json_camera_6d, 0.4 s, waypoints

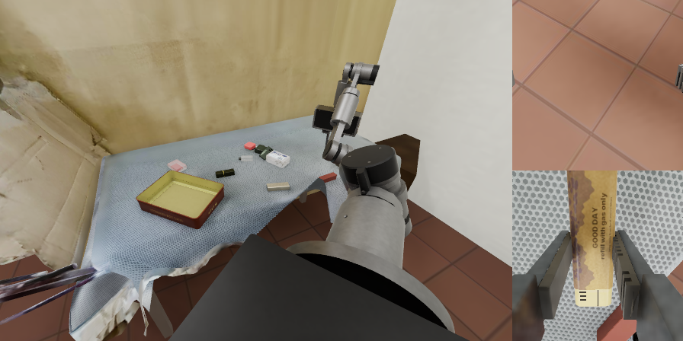R 299 -83 908, 2 77 64, 88 29 -38, 21. L -641 696 337, -63 35 69, 50 -49 71, 92. Base. Head -59 35. Camera 536, 0 -81 -58
{"right": {"position": [0.299, -0.083, 0.908], "rotation": [0.483, -0.564, 0.670, 0.875, 0.294, -0.384], "gripper": 0.021}, "left": {"position": [-0.641, 0.696, 0.337], "rotation": [-0.588, -0.797, -0.138, 0.503, -0.494, 0.709], "gripper": 0.092}, "base": [0.000, 0.000, 0.000], "head": [-1.035, 0.617]}

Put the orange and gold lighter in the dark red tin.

{"right": {"position": [0.192, -0.092, 0.913], "rotation": [0.191, -0.681, 0.707, 0.982, 0.134, -0.137], "gripper": 0.000}, "left": {"position": [-0.641, 0.696, 0.337], "rotation": [-0.589, -0.797, -0.137, 0.503, -0.494, 0.709], "gripper": 0.092}, "base": [0.000, 0.000, -0.002], "head": [-1.034, 0.617]}
